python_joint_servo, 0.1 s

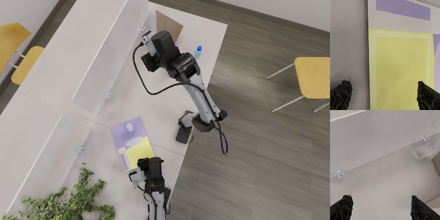R joints -30 74 111 -75 -1 -2, 264 -373 416, 69 -36 -63, -47 -88 0, 59. L joints -66 62 20 -22 -30 -106, 163 67 34, 60 -15 -79, 55 -64 54, 67. Camera 47 9 1059, 10 -27 -96, -94 -35 0
right.servo_j([-0.517, 1.298, 1.932, -1.312, -0.023, -0.028])
right.gripper.move(0.059)
left.servo_j([-1.146, 1.081, 0.348, -0.383, -0.516, -1.856])
left.gripper.move(0.067)

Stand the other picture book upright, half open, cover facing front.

right.gripper.move(0.058)
left.servo_j([-1.144, 1.064, 0.425, -0.529, -0.425, -1.877])
left.gripper.move(0.068)
